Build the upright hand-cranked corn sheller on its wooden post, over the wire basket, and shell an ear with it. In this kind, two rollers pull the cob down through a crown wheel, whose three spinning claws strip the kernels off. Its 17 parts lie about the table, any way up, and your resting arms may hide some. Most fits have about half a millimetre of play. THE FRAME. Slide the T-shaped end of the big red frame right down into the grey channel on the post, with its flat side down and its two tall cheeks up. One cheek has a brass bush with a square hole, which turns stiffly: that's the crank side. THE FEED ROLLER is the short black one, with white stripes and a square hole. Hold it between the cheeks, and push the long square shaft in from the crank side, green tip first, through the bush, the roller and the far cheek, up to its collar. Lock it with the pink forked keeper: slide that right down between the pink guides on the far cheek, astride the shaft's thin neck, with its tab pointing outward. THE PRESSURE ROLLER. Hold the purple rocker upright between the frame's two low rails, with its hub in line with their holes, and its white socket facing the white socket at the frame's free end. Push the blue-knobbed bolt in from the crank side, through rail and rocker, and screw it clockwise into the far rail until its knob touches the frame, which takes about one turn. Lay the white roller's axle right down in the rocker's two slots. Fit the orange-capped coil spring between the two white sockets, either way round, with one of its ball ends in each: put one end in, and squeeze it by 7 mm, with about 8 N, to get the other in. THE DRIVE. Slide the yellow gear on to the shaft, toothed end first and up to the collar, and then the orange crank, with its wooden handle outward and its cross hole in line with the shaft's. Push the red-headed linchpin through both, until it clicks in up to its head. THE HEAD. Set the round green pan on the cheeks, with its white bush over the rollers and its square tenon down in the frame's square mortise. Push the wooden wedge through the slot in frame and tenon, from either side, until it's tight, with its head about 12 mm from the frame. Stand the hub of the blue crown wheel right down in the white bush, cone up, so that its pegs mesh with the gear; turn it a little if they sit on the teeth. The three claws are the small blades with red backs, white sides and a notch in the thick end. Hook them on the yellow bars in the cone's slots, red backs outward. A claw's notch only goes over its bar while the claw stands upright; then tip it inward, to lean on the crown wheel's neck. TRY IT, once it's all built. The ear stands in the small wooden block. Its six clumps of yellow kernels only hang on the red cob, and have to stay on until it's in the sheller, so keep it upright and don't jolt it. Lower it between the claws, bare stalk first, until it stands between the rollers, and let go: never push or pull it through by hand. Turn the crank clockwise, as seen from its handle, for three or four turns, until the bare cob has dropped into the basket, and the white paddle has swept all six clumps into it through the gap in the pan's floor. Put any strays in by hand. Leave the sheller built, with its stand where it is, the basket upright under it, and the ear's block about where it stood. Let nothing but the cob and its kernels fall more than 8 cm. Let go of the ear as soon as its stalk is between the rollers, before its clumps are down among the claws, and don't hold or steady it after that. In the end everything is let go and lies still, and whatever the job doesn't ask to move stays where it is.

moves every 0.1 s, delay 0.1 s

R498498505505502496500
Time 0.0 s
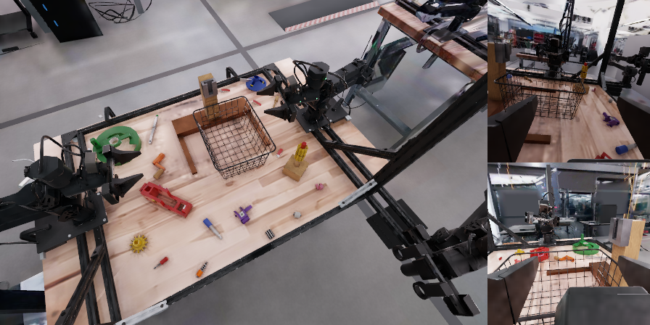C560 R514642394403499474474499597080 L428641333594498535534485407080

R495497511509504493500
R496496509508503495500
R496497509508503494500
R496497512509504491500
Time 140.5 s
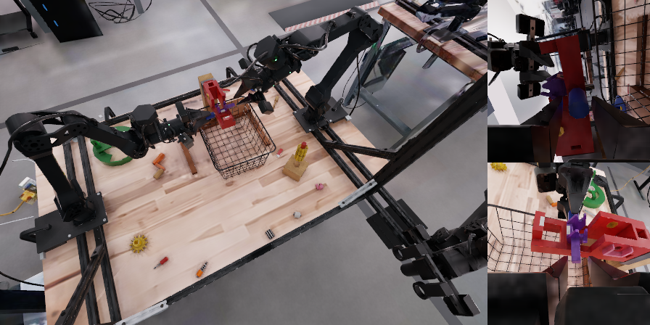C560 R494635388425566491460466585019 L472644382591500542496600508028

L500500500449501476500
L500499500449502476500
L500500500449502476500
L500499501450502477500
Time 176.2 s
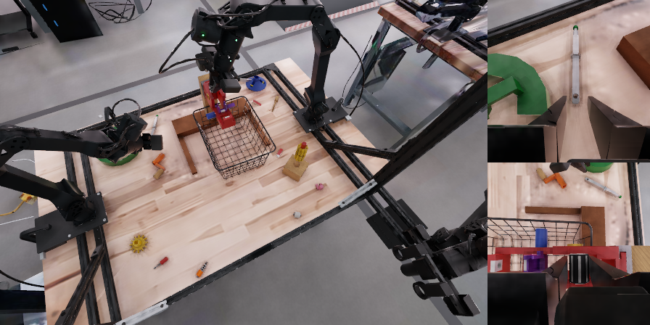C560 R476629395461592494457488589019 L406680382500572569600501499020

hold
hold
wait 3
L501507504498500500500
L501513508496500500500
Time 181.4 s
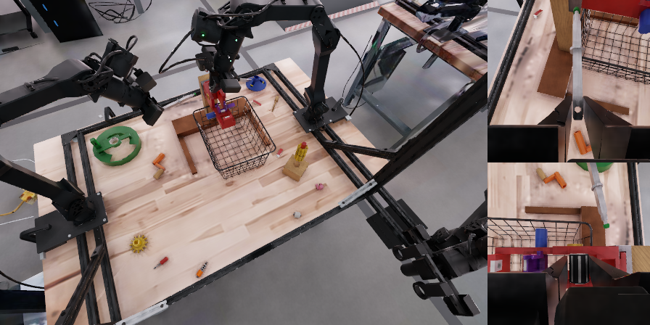C560 R476629395461592494457488589019 L433639383544582536562501422010

L510484491502514498491
L507494496501507498491
L506501499500503499491
L505501499500503500491
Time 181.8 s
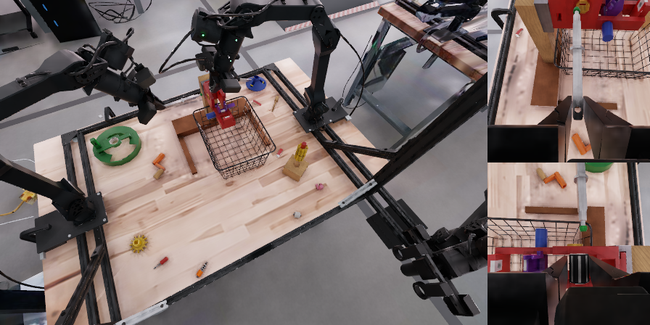C560 R476629395461592494457488589019 L438633379553580528545501411010

L505501498500503500491
L505500499501503500491
L503500500
hold
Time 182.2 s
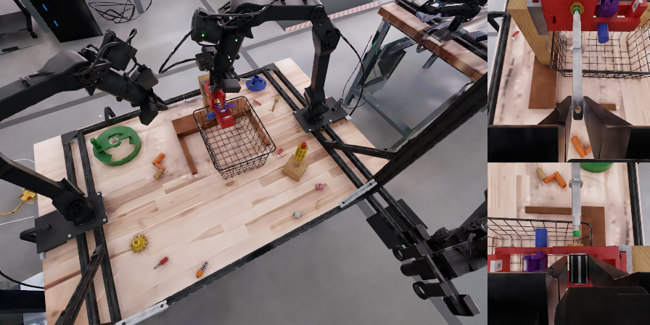C560 R476629395461592494457488589019 L439633379554580527542502409010

hold
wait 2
R500501500497500506490
R500502500494500513490
R499503501496501510490
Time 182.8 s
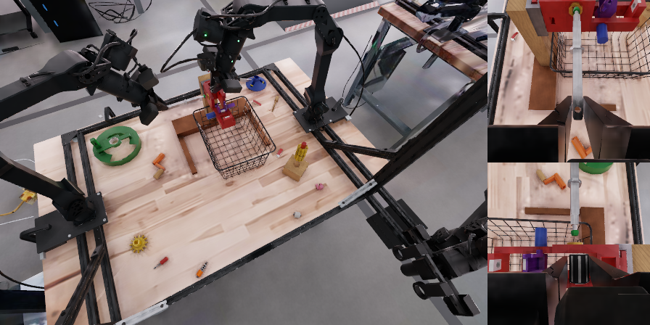C560 R476630396459591493457487590019 L440633379554580527542502409010

R500502500498500503490
R500502500
R502503500
R501502499
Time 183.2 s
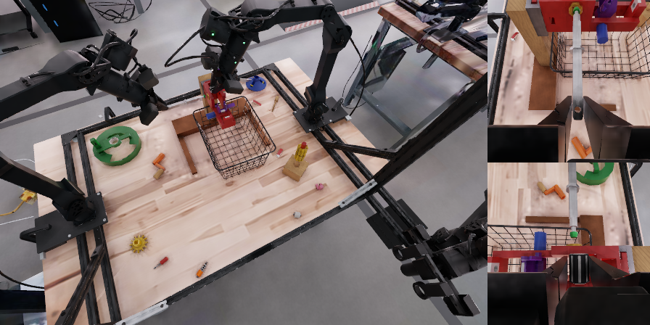C560 R476631396451586489459488590019 L440633379554580527542502409010

R502501500
R502500501
R502500501
R501503500502500497490
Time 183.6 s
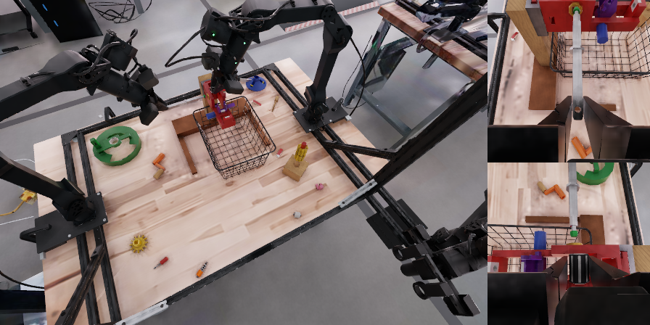C560 R476631396451586489459488590019 L440633379554580526542502409010

R500504500503500494490
R499504499504500492490
R499505500504500492490
R499504500502501495490
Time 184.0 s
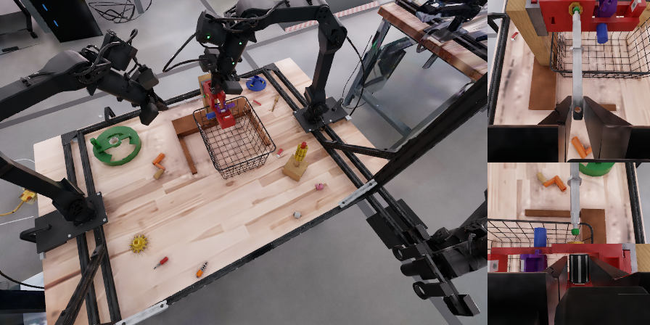C560 R476632396458590492458488590019 L440633379554580526542502409010

R499503500
hold
hold
hold
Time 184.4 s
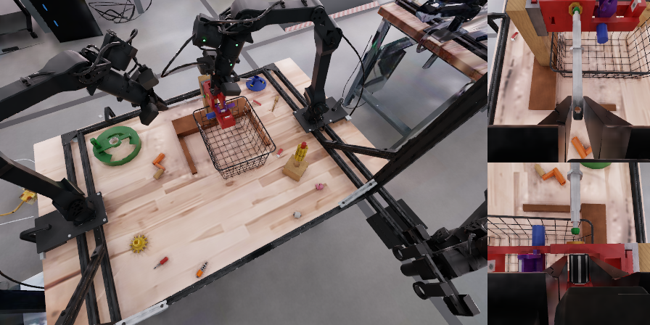C560 R476633396461592494458488590019 L440633379555580527542502409010

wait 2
R500502500 L501501500
R500503500 L501503501502500501491
R500503499 L502504502
R500503499 L502505502502500501491
R500502501 L502504502502499501491
R500503501 L502505501502499501491
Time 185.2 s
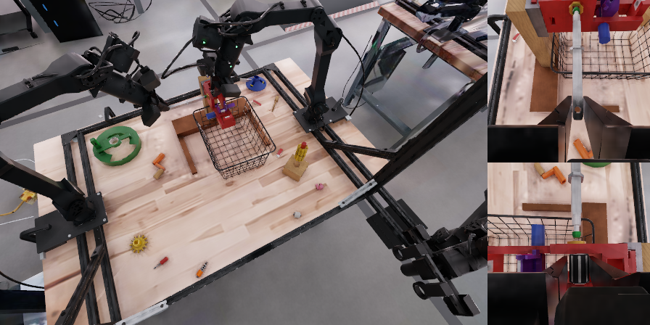C560 R476634396461592494458488590019 L440634380554579528542504409010

R500503501 L501503501
R500504499500500501490
R500505500
R500503500
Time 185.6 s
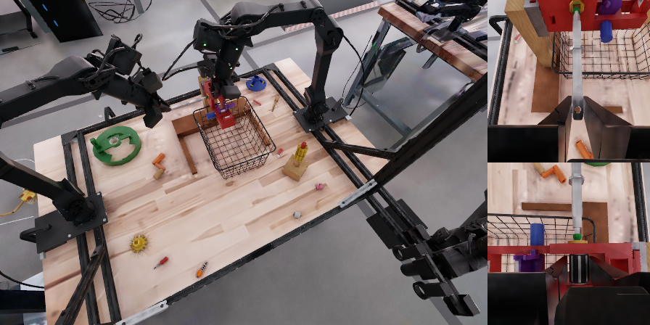C560 R476636396461592494458488590019 L441635380553579530542506409010

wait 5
L500499500
hold
hold
hold
hold
R500501500
hold
hold
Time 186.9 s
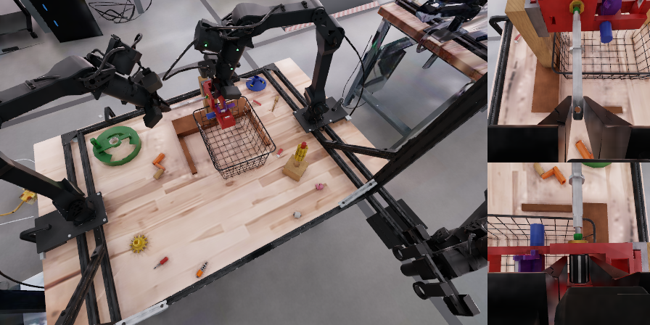C560 R476636396459591494458488590019 L441635380553579530542506409010

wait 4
L502500501
L503500501
L503500501
L503500502
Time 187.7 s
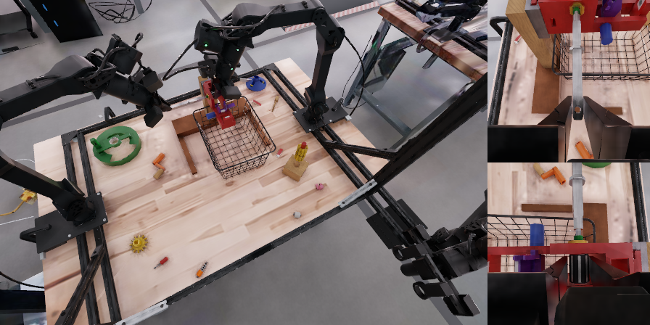C560 R476636396459591494458487590019 L442635380553579530542506409010

L504500502
L503500501
L502501501
hold
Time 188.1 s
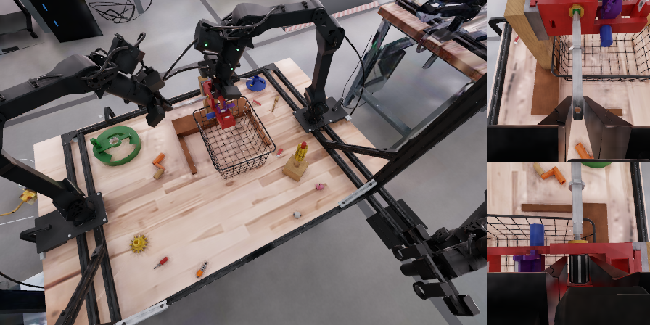C560 R476636396459591494458487590019 L443635380553579530542506409010

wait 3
L504500502
L507500504
L508500504
L508499503
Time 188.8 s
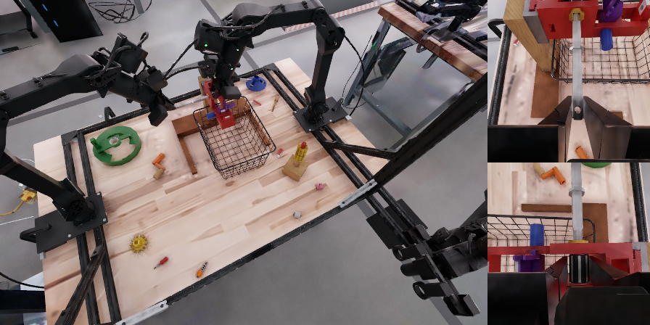C560 R476636396459591494458487590019 L444635381553579530542506409010

L506500503
L506500502
L505500502
L507499503
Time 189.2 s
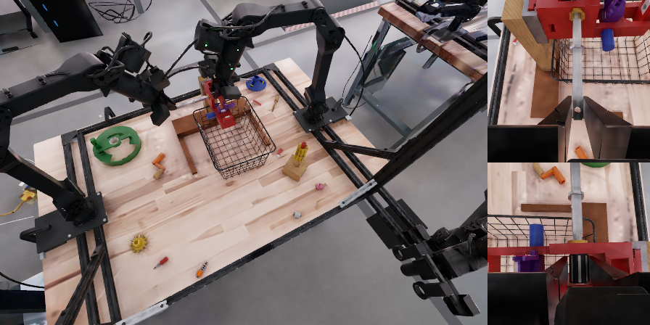C560 R476636396459591494459488590019 L445636382552580530542506410010

L508499503
L508498504
L508498503
L507497503502501497491
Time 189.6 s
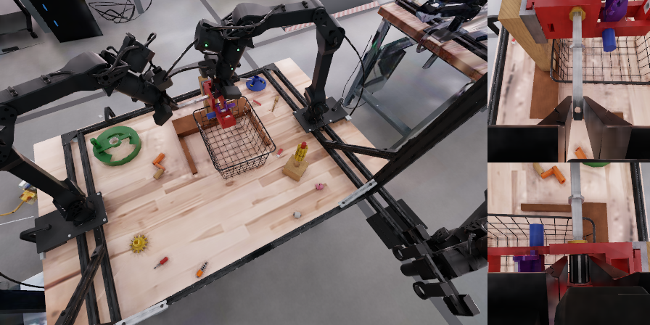C560 R476636396460591494459487590019 L447636382551581529542506410010

L502498501
hold
L501497501
L501497500
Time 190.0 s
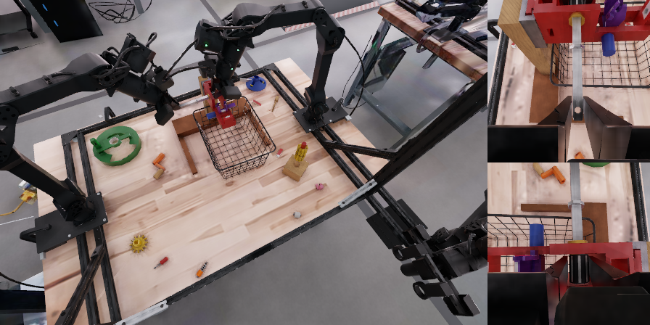C560 R476636396460591494459488590019 L448636383552580530542506409010

L501497501
L501498501
L501497501
L501498501
L502497501
L502498501
L501498501
L501497501
R500501500500499502490 L499498500500500500491
R500501500499499504490 L497499500500500501491
R500501500498499504490 L497499498499500501491
R500501500498499504490 L496500498
L497500499
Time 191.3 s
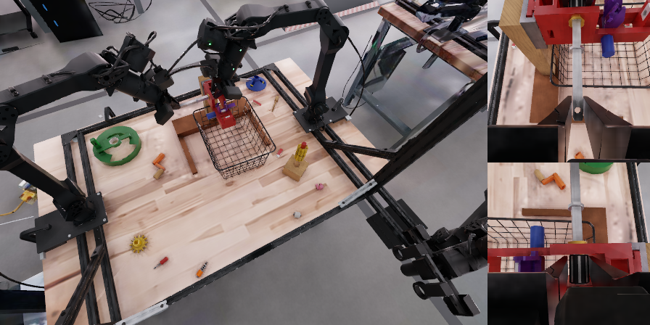C560 R476636396455589492459488590019 L448636383553580530542506409010

R501502501 L497501499
R501502500 L497501500
R500502501 L498501499
L498501499
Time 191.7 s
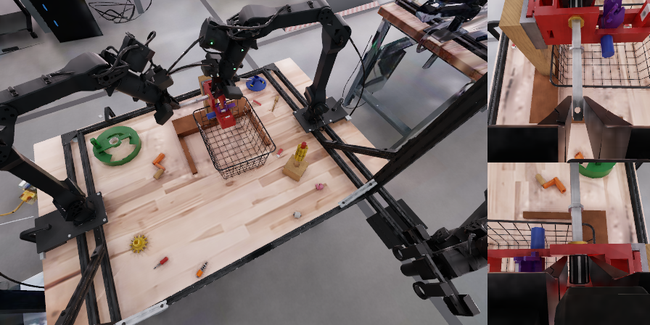C560 R476636396453588490459488590019 L448636383553579530542506409010

L498501499
R501502500 L498501499
R501502500
R501502500 L498501500
hold
R501503501
R501503501
hold
R500502501
hold
L498501499
R500501500501499499490 L497501498500501501491
L497501499
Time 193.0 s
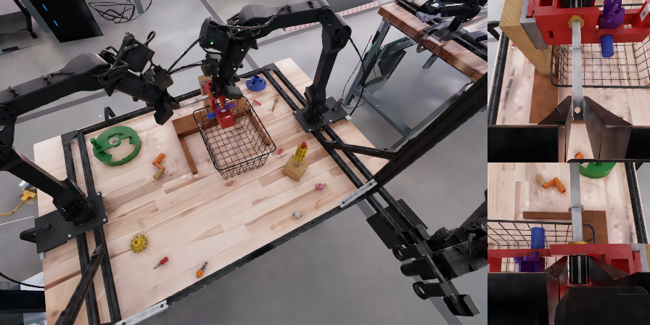C560 R476636396453588490459488590019 L448636383553579530542506409010

L498501499
hold
L498500499
L498501499
hold
R501502500
hold
hold
hold
L498501500
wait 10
L501501500
L503501501
L504502501
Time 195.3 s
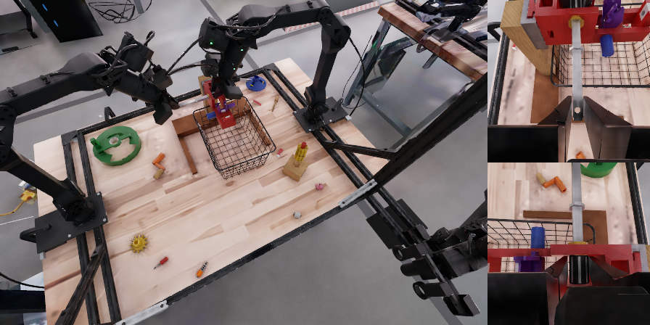C560 R476636396454588490458488590019 L447635383553579530541507409010

L504502500
L502503501
L501502500
hold
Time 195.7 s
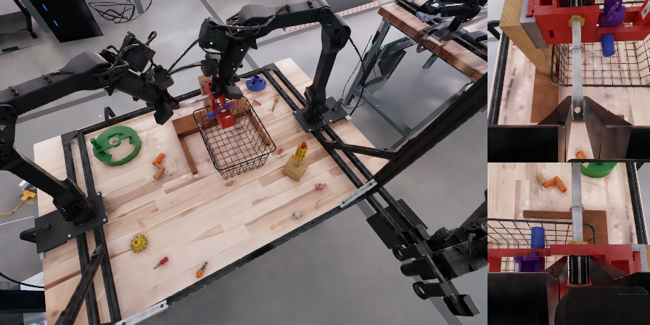C560 R476636396454588490458487590019 L448636383552580530541507409010

hold
L501502500
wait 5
L502500501
L504499501499500501491
L503498500
L502499500
L502498501
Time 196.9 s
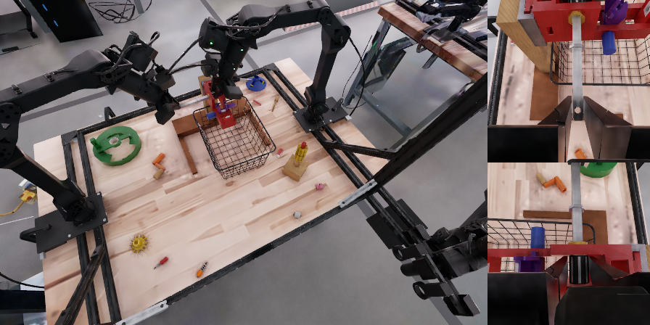C560 R476636396454588490458487590019 L448636383550582528542506409010

L502499501
L502499500
L502499500
L502499500
L501498501
L501498501
L502498501
L502498500
R501502500 L502497501
R501502500 L502498501
L502498500
R501502500 L500498500
R500502500 L498498499
L497498498
R500502500 L498498499
R501502500 L497497499500500500491
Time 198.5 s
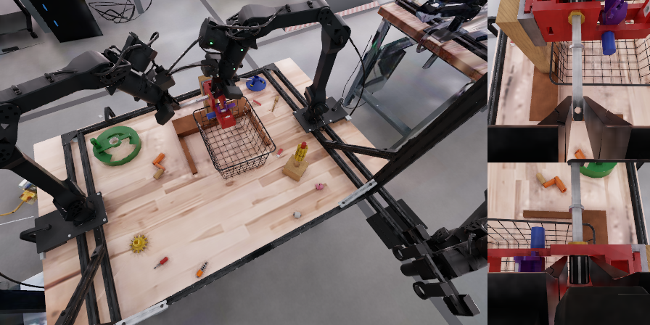C560 R476636396454588490458487590019 L448636383551581529542506409010

L495498498
R500502501 L495497498500499501491
R500502501 L496498499
L498498499
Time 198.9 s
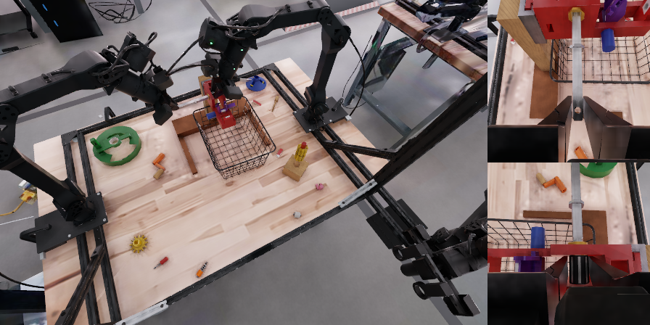C560 R476636396453588490458487590019 L447636382550582528542506409010

R501503500 L498498499
R501502500 L498499500
R501503500
R500502501
R500502500 L499498500
L500499500
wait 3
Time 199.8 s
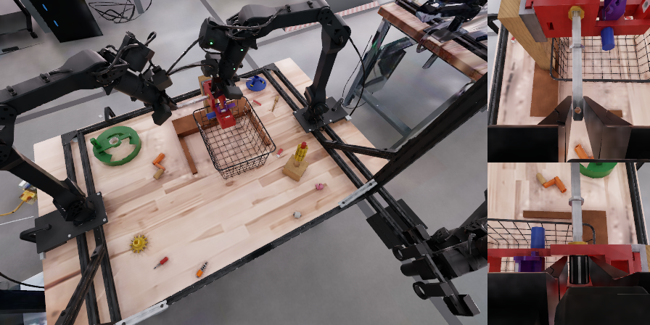C560 R476636396453588490458487590019 L446636382550582528542506409010

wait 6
L501499501
R500502500 L502497501500501501491
R501502500 L503496501
R501502500 L503497502500500501491
R501503501 L502499501
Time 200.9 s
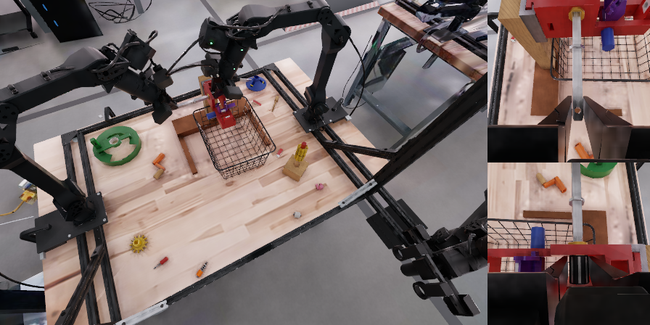C560 R476636396453588490458487590019 L446635382548583528542506409010

R501502500 L501498501
R501502500 L502499500
hold
hold
R500502501
R500502501
R501502500
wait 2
R501502500
R500503500
R501502500
R501502501
R501502500
R501502500 L501499501
R500502500
R500502500
R501502501
hold
R500503500
R501502500
R501502500
R500502500
R501502501
hold
R500502500 L503499501
R501502500 L504500502
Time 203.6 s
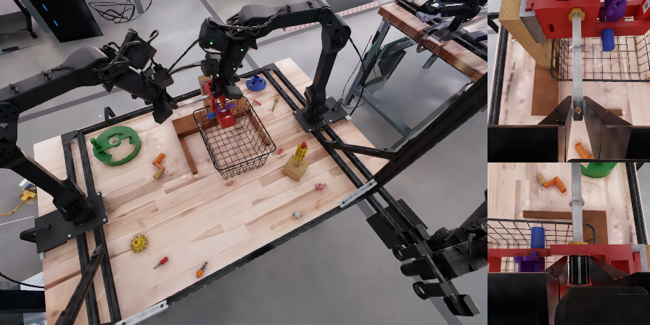C560 R476636396453588490458487590019 L446635382548583528542506409010

R500502500 L505499502
R501503500 L505499503
R501502500 L505500502
L506500502
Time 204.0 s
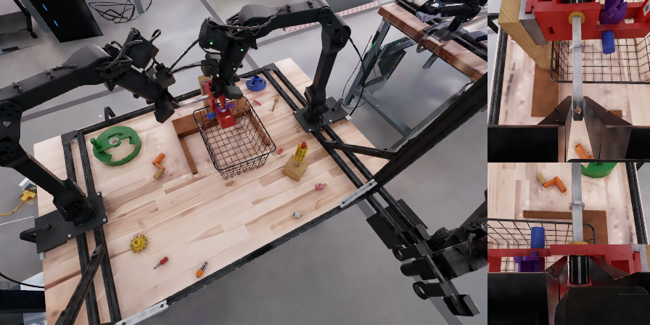C560 R476636396453588490458487590019 L448635383548584528542506409010

L504499502
L502499501
L502499501
R500502500 L502499501
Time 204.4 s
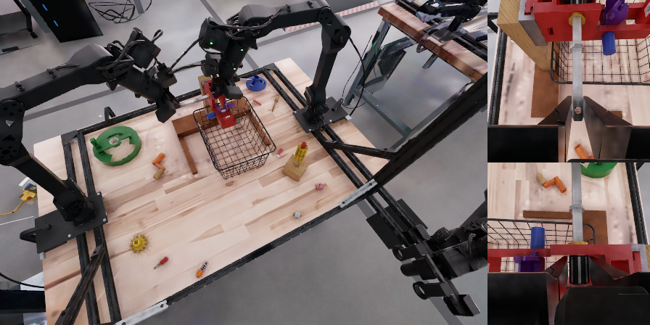C560 R476636396453588490458487590019 L448635383547584527542506409010

L502499501
R501502500 L502499501
R501502500 L502499500
hold
R500502500
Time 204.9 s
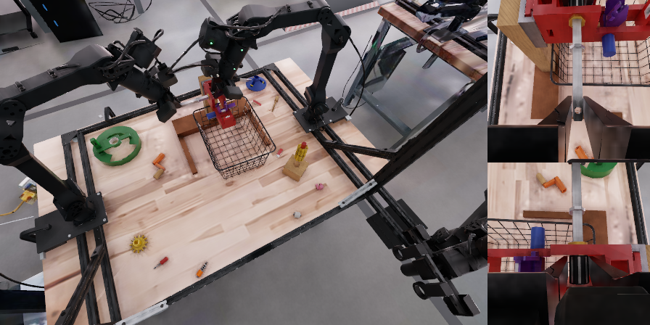C560 R476636396453588490458487590019 L449635383548584528542506409010

R501503500
hold
R501502500
hold
R500502501
R500502500
L503499502
L505498502
L505499502
L506499502
L506499503
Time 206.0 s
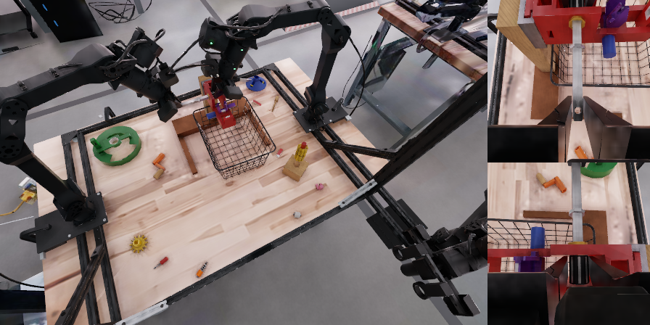C560 R476636396453588490458487590019 L449635383547584527542506409010

L507499502
L506499502
L504499501
R501502500 L503499501
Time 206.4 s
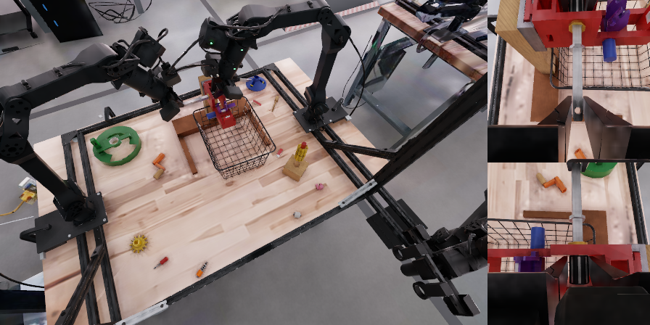C560 R476636396453588490458488590019 L451635384547584528542506409010

L502498501
R500502501 L502499501
R500502501 L502499501
R501502500 L502499500
L502499501
R501502500 L502499501
R501503500 L502499501
R501502500 L502499500
L502499500
R501502500 L502499501
R500502501 L502499501
L502498500
L502499501
R501502500 L503499500
L503499501
L503499502
L503499501
R500502500 L503499501
R500502501 L503499501
R500502501 L502499501
R501502500 L503499501
L503499501
R500502501 L503499501
R500502501 L502499501
L503499500
R501502500 L503499501
L503500501
R500502501 L503499501
R500502501 L502499501
L502499501
L503500500
L502499501
L500500500
R501502500 L498500499
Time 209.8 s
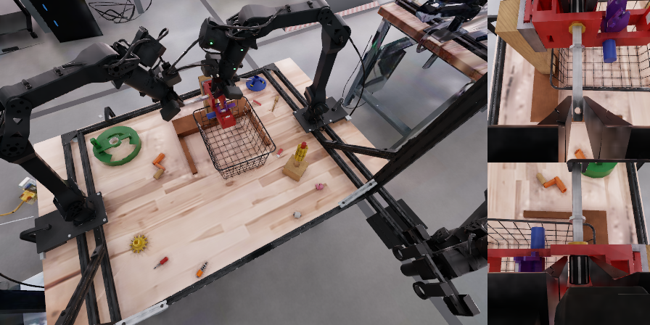C560 R476636395454588490458488590019 L451635384547584527542506409010

R501502500 L497501498
R500502500 L497500498
R500502501 L496500497
R501502500 L494500497
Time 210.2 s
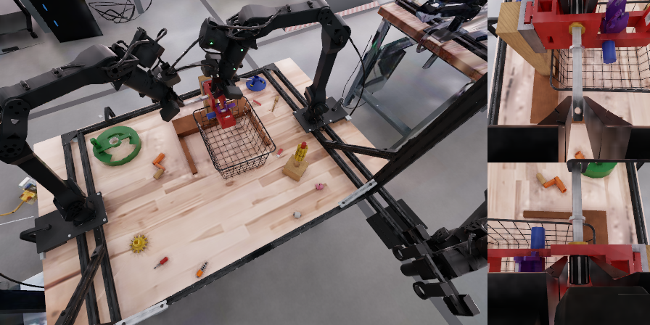C560 R476636395453588490458488590019 L451635384548583528542506409010

R501502501 L495500497
R500502500 L496500498
L498500499
R501502501 L497500499
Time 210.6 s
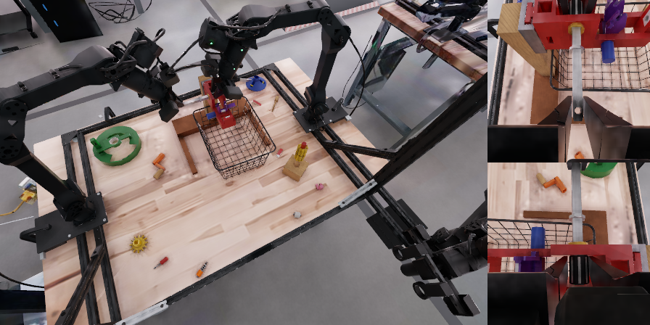C560 R476636395453588490458488590019 L451635384549582528542506409010

R501502501 L498500498
R501502500 L498500498
R501502500 L497500499
R501502500 L497500499
L497501498
R501503501 L498500498
L497501499
L498500498
R501502500 L498500498
R501502500 L498501498
R501502500 L497500499492500497491
R501502501 L497499499484500494491
R500502501 L498499499481500492491
L498500498481500492491
R501502500 L498500498481501492491
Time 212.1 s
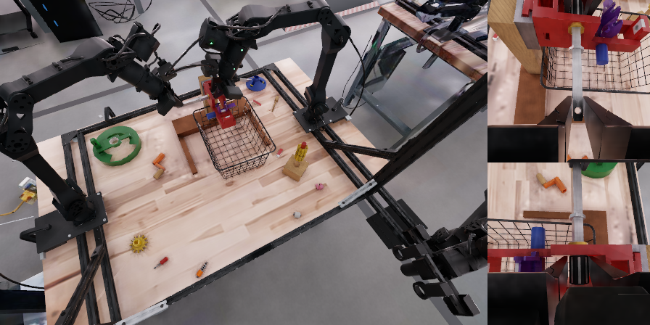C560 R476636395453588490458488590019 L450635384557582513542485410010

R501502500 L498501498480501492491
L498500498480501492491
R501502500 L498500497480500492491
R501502500 L499501497481500492491
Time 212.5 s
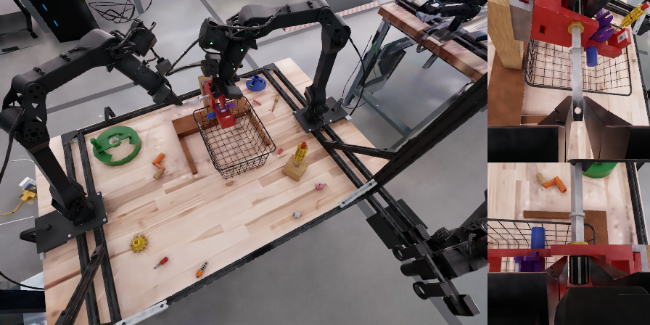C560 R476636395453588490458488590019 L450635384566575492538457418010

L499500498481501492491
R501503501 L499500498488501495491
L499500499496500498491
R500502501
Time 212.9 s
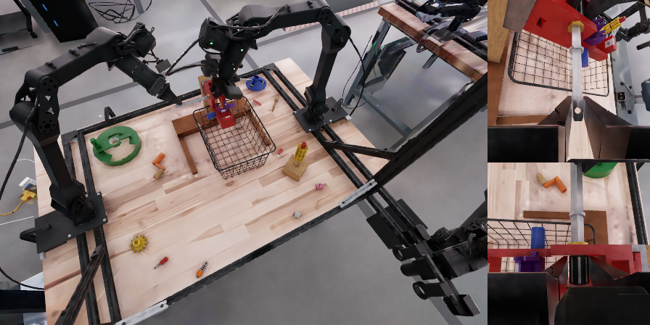C560 R476636395453588490458487590019 L450635384572565478533439428010

L499500498
R501502500 L499500498
R501502500
R501502500
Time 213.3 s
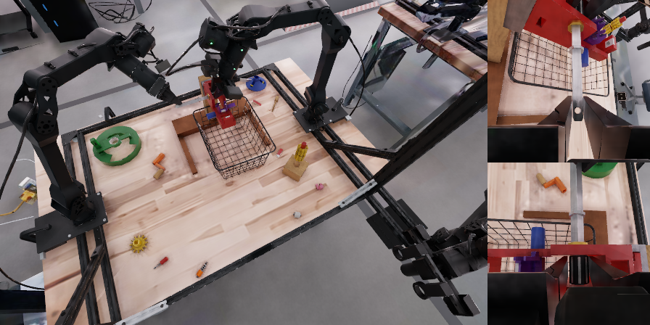C560 R476636395453588490458487590019 L450635384572565478533439428010

hold
R501502500
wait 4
R500502500
R500502501
L502499501
L504500502
R501502500 L504500503
R501502500 L505500503
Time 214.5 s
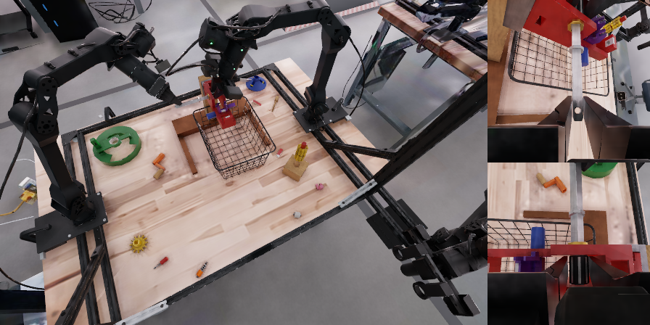C560 R476636395453588490458487590019 L450635383572566478534439428010

L506499503
R501502501 L506499502
L505499502
L504500502
